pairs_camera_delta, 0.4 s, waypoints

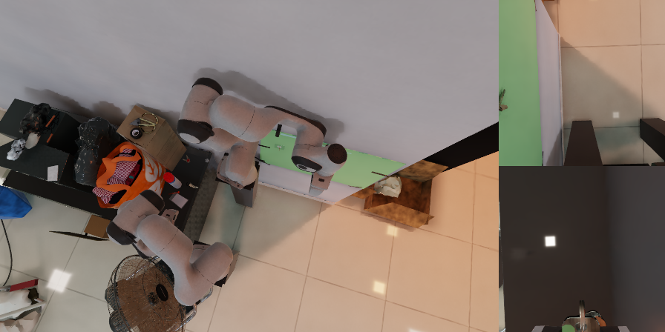R -459 362 1504, 1 29 96, 33 -90 28, 20. L 284 39 1102, -1 28 96, -29 92 -27, 78. Camera 1561, 0 -29 -96

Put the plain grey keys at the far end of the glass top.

R: position x=-1 y=+0 z=+4 rotation rx=+0.0 ry=+0.0 rz=+0.4 grip=+28
